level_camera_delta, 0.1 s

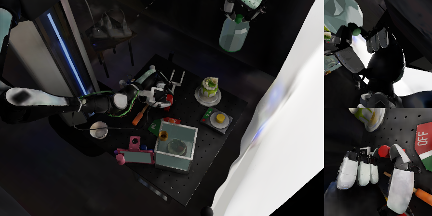R 28 855 532, 49 86 -13, -23 -2 -97, 26, tips 42 99 67, 44 46 73, 24 75 5, 38 75 -8, 53 71 -22. L 274 644 734, -9 97 -25, 94 0 -34, 23, tips 22 -97 74, 22 -47 76, 16 -73 12, 32 -74 0, 49 -73 -10. Camera 902, 0 87 50, 100 0 0

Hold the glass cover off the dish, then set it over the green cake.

R500509501501500501474t500500500 L500500500500500500477t500500500i500500500
